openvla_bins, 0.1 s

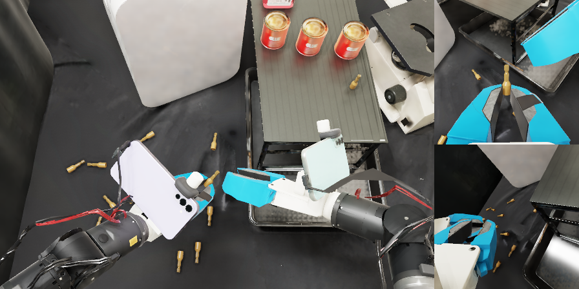R 35 61 727, -76 -23 61, 64 -12 76, 26. L -22 80 766, 53 -22 82, 66 71 -23, 11. Camera 886, 2 -40 -92

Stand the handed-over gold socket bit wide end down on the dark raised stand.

128 128 128 128 128 128 49 128 128 128 128 128 128 0
